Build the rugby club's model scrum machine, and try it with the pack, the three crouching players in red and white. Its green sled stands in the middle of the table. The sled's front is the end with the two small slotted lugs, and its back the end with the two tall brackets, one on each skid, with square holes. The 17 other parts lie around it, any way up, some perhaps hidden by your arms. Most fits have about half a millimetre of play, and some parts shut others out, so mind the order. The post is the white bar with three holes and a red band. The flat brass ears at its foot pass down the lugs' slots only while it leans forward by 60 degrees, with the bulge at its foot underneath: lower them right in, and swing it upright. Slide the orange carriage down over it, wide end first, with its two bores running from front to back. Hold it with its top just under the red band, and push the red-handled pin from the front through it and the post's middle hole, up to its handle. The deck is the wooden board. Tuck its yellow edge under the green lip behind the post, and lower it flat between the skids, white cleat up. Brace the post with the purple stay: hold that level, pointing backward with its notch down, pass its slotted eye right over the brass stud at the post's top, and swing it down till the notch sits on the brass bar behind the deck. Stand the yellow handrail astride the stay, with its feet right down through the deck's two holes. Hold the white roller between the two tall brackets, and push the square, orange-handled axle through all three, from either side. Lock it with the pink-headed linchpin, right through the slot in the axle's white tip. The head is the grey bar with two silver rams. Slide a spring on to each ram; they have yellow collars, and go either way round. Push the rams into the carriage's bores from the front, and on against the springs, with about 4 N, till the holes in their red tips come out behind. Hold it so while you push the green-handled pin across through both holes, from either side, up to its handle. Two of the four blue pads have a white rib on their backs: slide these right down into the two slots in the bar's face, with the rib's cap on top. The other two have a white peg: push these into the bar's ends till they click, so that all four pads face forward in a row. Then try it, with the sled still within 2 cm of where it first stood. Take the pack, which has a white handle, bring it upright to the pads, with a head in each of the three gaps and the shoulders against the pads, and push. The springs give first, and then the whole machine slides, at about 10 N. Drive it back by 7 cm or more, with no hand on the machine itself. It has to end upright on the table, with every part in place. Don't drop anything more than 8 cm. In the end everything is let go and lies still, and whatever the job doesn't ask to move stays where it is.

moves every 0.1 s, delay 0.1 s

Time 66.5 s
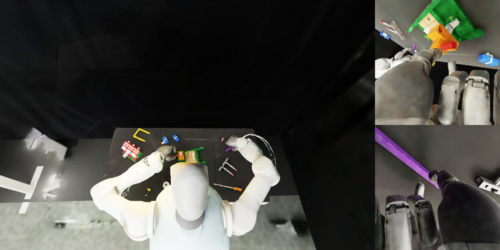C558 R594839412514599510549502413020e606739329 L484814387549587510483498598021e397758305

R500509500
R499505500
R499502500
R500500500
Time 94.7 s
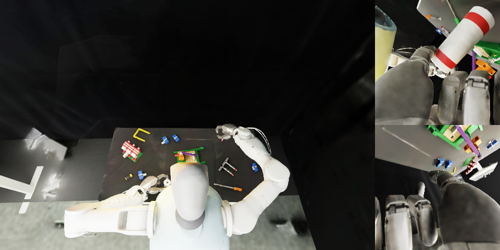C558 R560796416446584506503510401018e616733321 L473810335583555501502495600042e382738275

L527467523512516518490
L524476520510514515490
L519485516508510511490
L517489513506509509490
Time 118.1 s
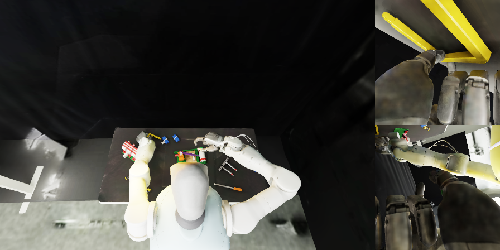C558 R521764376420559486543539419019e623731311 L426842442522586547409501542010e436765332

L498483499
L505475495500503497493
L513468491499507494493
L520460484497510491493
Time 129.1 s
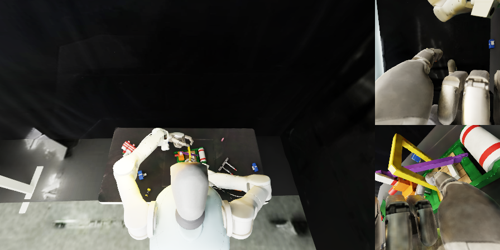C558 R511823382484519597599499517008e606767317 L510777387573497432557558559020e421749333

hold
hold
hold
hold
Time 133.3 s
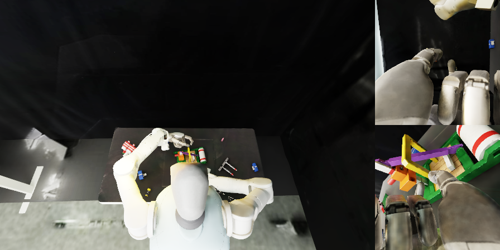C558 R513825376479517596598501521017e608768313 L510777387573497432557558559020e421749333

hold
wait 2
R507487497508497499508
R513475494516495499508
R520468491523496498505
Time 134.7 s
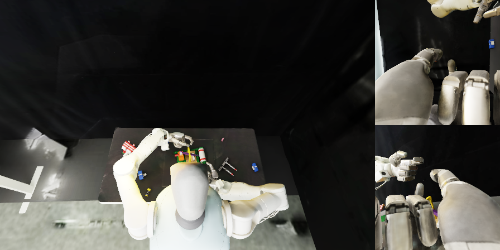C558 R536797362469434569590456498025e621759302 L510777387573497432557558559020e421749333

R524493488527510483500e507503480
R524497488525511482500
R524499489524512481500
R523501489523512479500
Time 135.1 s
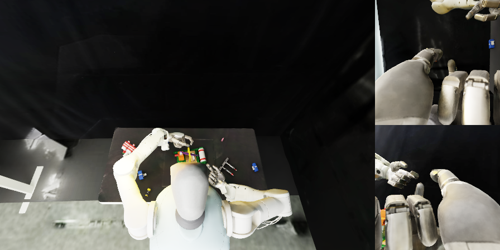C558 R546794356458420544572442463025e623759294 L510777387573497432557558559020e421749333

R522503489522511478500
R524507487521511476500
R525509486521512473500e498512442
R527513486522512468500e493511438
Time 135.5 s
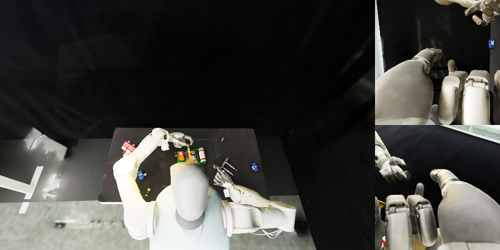C558 R554795351439426526545439435025e625762278 L510777387573497432557558559020e421749333

R530517485522512464500e489509439
R533521484522512461500e489502445
R532523484520511460500e488498453
R527521486515508463500
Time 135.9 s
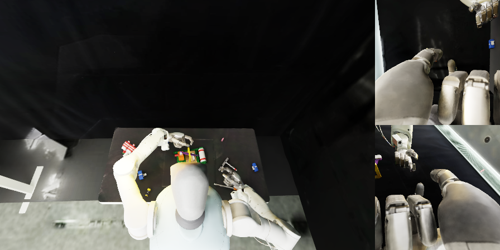C558 R563801346414453519510449414025e622765258 L510777387573497432557558559020e421749333

R526522487513506463500
R524525487511502462500e499484479
R524526487509501461500
R524528487507500461500
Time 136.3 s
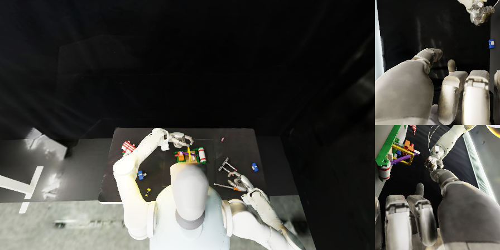C558 R575812340403511522476476406025e620758246 L510777387573497432557558559020e421749333

R523529488504499461500
R523529488502497461500
R523531488501496462500
R520527489499496467500
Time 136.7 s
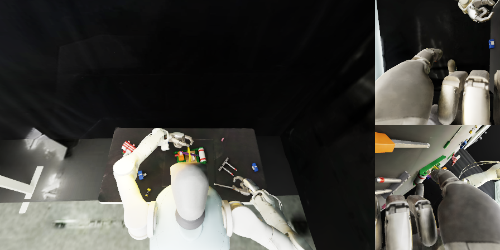C558 R585824335421558521471496404025e623748243 L510777387573497432557558559020e421749333

R517521491498496472500
R513510494498497481500
R509501496498498488500
R505500497499499494500e495502492
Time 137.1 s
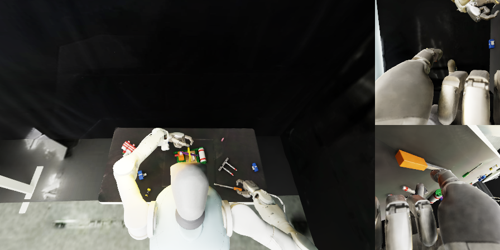C558 R593832331452586515478505403025e624742242 L510777387573497432557558559020e421749333

Re496505493
hold
hold
hold
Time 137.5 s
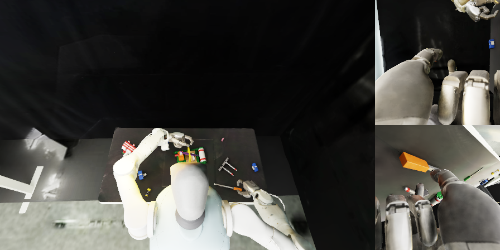C558 R593832330455588514478505402025e623743241 L510777387573497432557558559020e421749333

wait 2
R497510502
R495520503501499501500
R495518503
R496514502
R498511502
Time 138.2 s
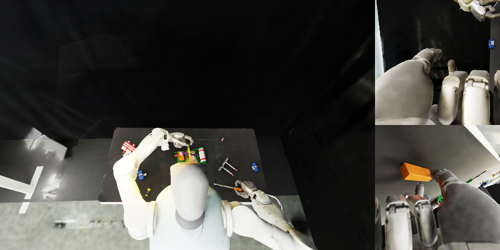C558 R592839331454587515479505402025e625745245 L510777387573497432557558559020e421749333

R499509501
R499504501
hold
hold
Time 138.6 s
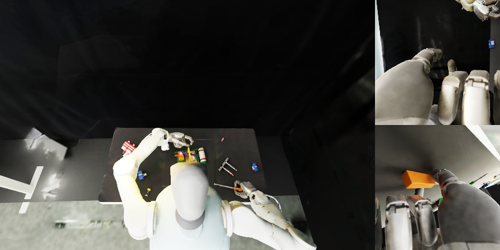C558 R591842332454587515479505402025e625747247 L510777387573497432557558559020e421749333

hold
R500500500500500500474 L505501495503495500500
R500500500500500500474 L510503490506490500500
R500500500500500500492 L512506486508486501500
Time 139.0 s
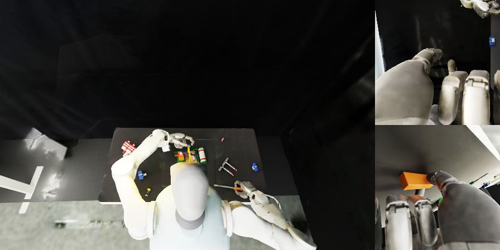C558 R591842332454587515479505402011e625747247 L512778385577499436554555564020e418750331

R500500500500500500492 L515507483510482501500
R500500500500500500492 L515507481511481500500
L513507482511481500500
L510506481511481501500
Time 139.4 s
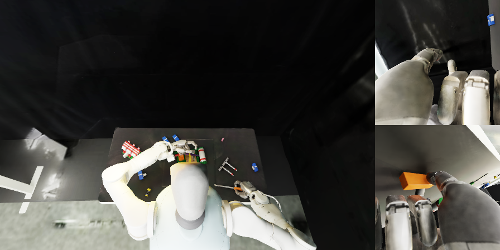C558 R591842332454587515479505402011e625747247 L519780378591507459534544583020e407752323

L509506480511482501500
L503505483510483500500
L498504486509485500500
L490502491506490500500
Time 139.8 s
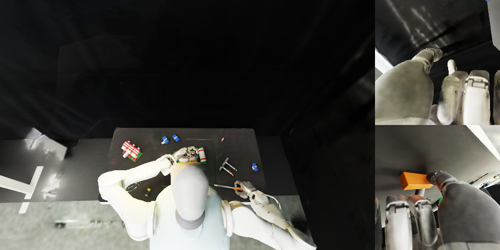C558 R591842332454587515479505402011e625747247 L522782371598512486510529595020e402755316

L483500495503494500500
L489500498501497501500
L497500499
hold
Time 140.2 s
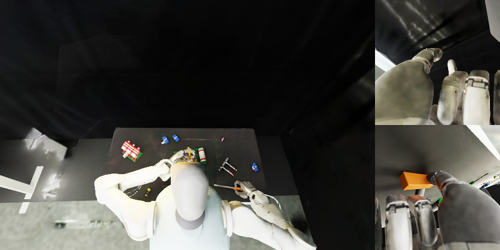C558 R591842332454587515479505402011e625747247 L518782369599513495502525597020e399754312

hold
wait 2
R500487500
R499474500
R492461503499500504492
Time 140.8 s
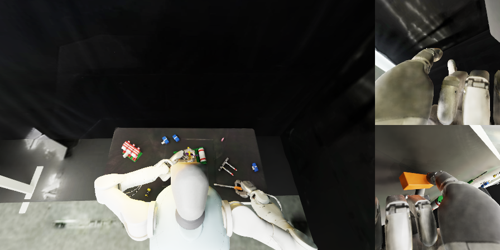C558 R591838332454588515479506402011e625745246 L518782369599513495502525597020e399754312

R485449507498500508492
R478445512497499511492
R472446515497499513492e492510489
R466448519497499515492e495518497
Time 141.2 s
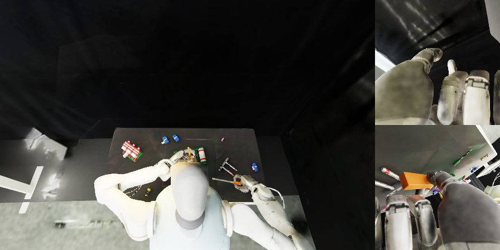C558 R583816336443581512480500402011e623742240 L518782369599513495502525597020e399754312

R464451522497499517492
R461459523497498518492
R457464525497498520492
R456475525496498520492e514508542
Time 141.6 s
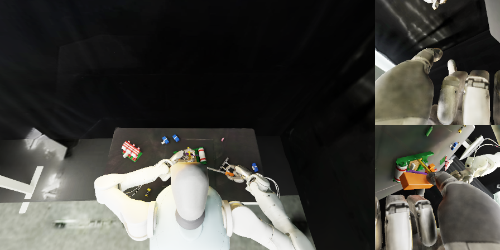C558 R567797346423563507483490402011e624747246 L518782369599513495502525597020e399754312

R455483526496498520492e516500552
R462492523497498517492
R469499519498498514492
R474505515498498511492
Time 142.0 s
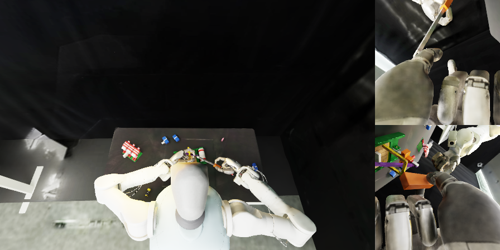C558 R549791356408539501490480402011e630747266 L518782369599513495502525597020e399754312

R477508517498499511492e485553508
R476508515498499511492e480558502
R481507511499500509492
R489507507499500505492
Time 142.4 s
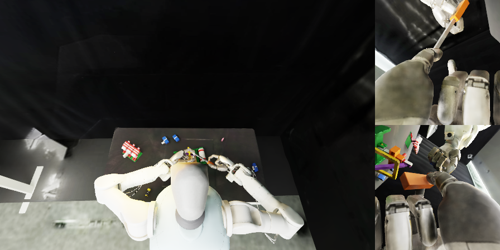C558 R540795362403525499495476403011e626760273 L518782369599513495502525597020e399754312

R492505504499500504492
R496503502
hold
hold
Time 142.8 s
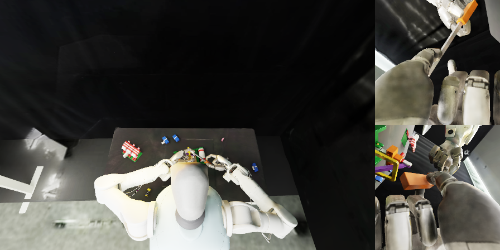C558 R537797363402520499496475403011e623767274 L518782369599513495502525597020e399754312

hold
L507501499500498500500
L513502498500495500500
L518502497500497500500
L521503498
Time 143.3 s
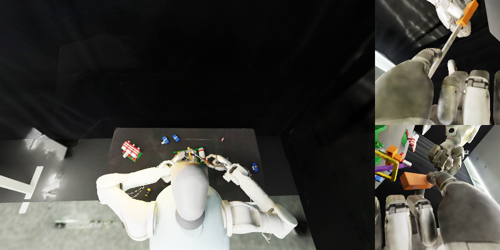C558 R537797363402520499496475403011e623767274 L522783368599513499498525597020e401756314

L518502500
L513501500
L507501500
hold
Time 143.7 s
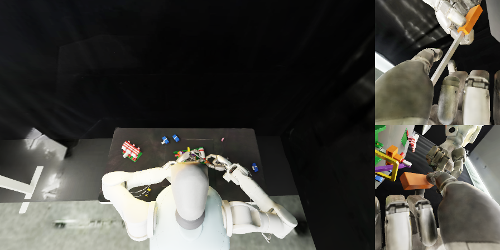C558 R537797363402520499496475403011e623767274 L528784368599513499498525597020e406758318

hold
hold
L499500500500499500479
L500500500500499500479
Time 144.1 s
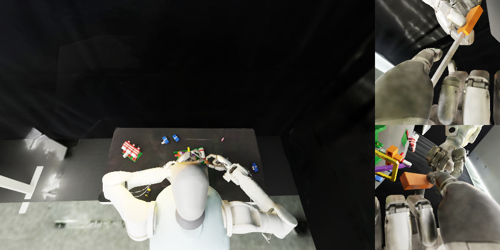C558 R537797363402520499496475403011e623767274 L528784368599513499498525597013e406758318

hold
hold
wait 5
R500499500500500500515
R500500500500500500515
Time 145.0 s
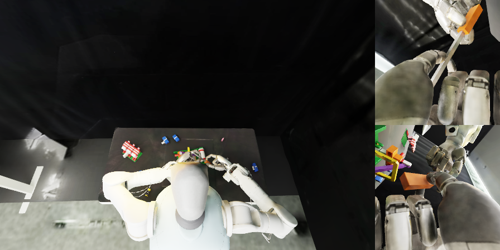C558 R537797363402520499496475403011e623767274 L528784368599513500497525597006e406759318

R500500500500500500509
hold
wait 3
R506495501
R513490503
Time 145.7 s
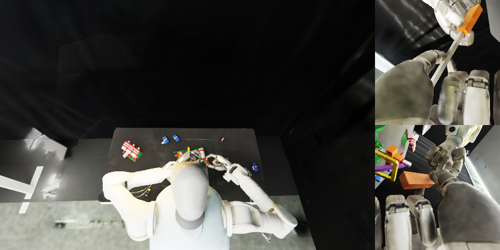C558 R538796364402520499496475403020e623766274 L528784368599513500497525597006e406759318

R515489503
R514490503
R507495501
R502499500
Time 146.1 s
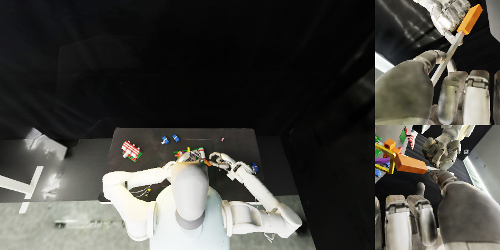C558 R543792365402520499496475403020e626761274 L528784368599513500497525597006e406758318

hold
hold
R497481503497502503506 L484496507497501499497
R495463507494504506506 L468492513494503499497
R493450512489508510500 L455486523490502498497
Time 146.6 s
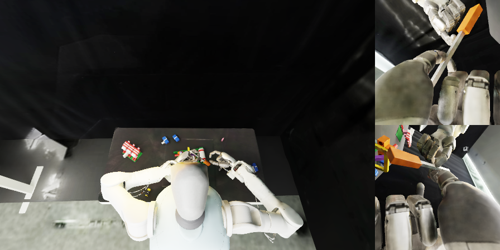C558 R542786366401517501494472404024e626760274 L524783370599513497499528596006e403757316

R490440515485511514500 L448482531486500497497
R488446518482513517500 L452481535481496494497
R487453521480515520500e494512512 L459482537476493492497
R488472521478517522500e489521513 L479486532473488489497
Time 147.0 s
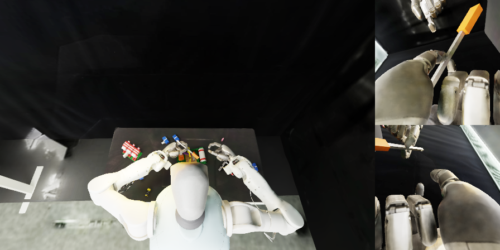C558 R538762373402495518488447416025e626761276 L504775383600505498499552585006e395750310

R489492521477518522500 L497490527472483486497
R491519517477517523500 L517499514475481484497
R495541513478516522500 L531505504479480485497
R503548505483512517500e485520487 L531506498485485488497
